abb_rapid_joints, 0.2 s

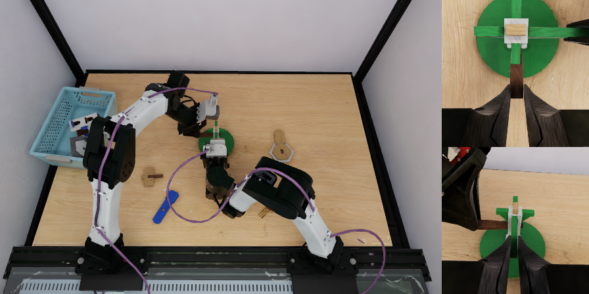R joints 60 126 49 81 59 -6, 355 8 104, 100 1 4, 0 -100 4, 7. L joints -21 124 99 -47 36 62, 411 69 79, 2 -63 -78, -100 -3 -1, 15. Camera -152 0 963, 50 -1 -87, 0 -100 1
T_ROB_R: MoveAbsJ [60.0,126.3,49.5,80.5,59.2,-5.8], vmax, fine, tool0;
T_ROB_R: g_MoveTo 7.4;
T_ROB_L: MoveAbsJ [-20.9,124.3,98.7,-47.0,36.0,62.0], vmax, fine, tool0;
T_ROB_L: g_MoveTo 15.0;

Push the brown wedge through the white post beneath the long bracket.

T_ROB_R: MoveAbsJ [60.0,126.3,49.3,80.8,58.2,-5.4], vmax, fine, tool0;
T_ROB_R: g_MoveTo 0.0;
T_ROB_L: MoveAbsJ [-21.0,124.8,98.9,-46.6,37.6,62.6], vmax, fine, tool0;
T_ROB_L: g_MoveTo 0.0;
